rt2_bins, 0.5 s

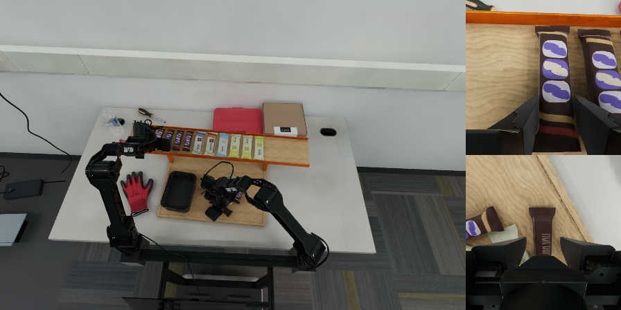R 219 4 52, -2 1 -100, -82 57 2, 50. L 477 347 188, 65 -5 -76, -2 -100 4, 28. Camera -164 -39 1213, 51 1 -86, 7 -100 3

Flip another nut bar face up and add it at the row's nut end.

0 128 128 121 128 128 128 106 128 128 127 127 128 128 117
